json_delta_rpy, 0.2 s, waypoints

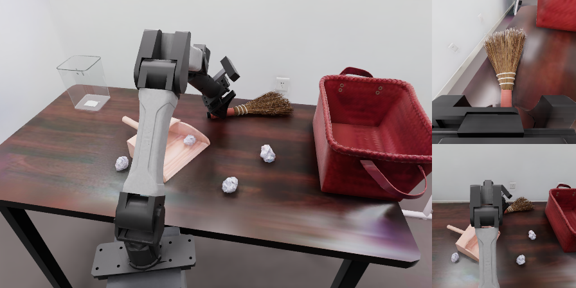R 509 -222 18, 24 -66 -72, -97 -16 -18, 52. Camera -345 -101 550, 78 -10 -62, -12 -99 0

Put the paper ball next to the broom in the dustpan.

{"arm": {"position": {"x": 5.2, "y": -2.1, "z": 28.7}, "rotation": {"roll": -0.5, "pitch": -2.1, "yaw": 0.0}}}
